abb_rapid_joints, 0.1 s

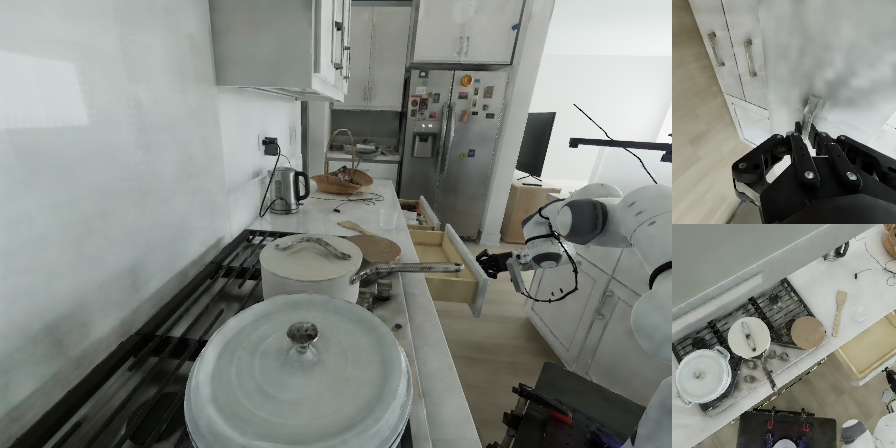R joints -60 67 -6 -67 84 117 -51, 515 -612 -157, 87 19 -45, 39 28 88, 12. Camera 196 586 426, 63 -69 -35, -73 -68 3
MoveAbsJ [-60.3,67.1,-5.7,-66.6,83.7,116.5,-50.8], vmax, fine, tool0;
g_MoveTo 11.9;

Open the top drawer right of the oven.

MoveAbsJ [-61.2,68.1,-6.7,-64.5,82.5,115.7,-50.5], vmax, fine, tool0;
g_MoveTo 0.6;
